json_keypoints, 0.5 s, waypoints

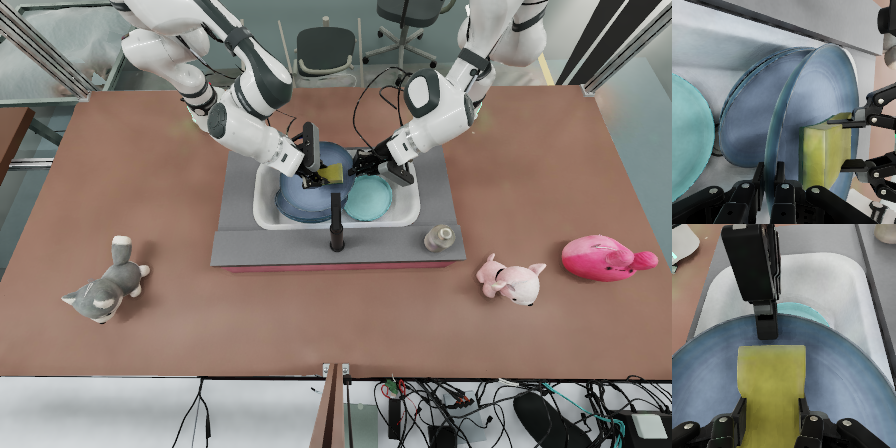R 412 -22 238, -10 59 -80, 99 6 -9, 43. L 398 64 227, 3 -71 -70, 2 -70 71, 13. Camera 826 24 937, -34 -2 -94, 0 100 -2
{"right": {"points": [424.5, -92.8, 334.5, 380.4, -24.2, 240.9, 443.5, -20.4, 235.4]}, "left": {"points": [393.9, 149.1, 311.9, 398.0, 52.3, 239.1, 397.3, 75.4, 215.7]}}

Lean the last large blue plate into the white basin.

{"right": {"points": [421.5, -103.7, 345.9, 397.5, -37.4, 248.0, 422.1, -36.0, 246.1]}, "left": {"points": [391.3, 151.4, 307.5, 394.7, 59.6, 229.6, 394.2, 73.9, 215.4]}}
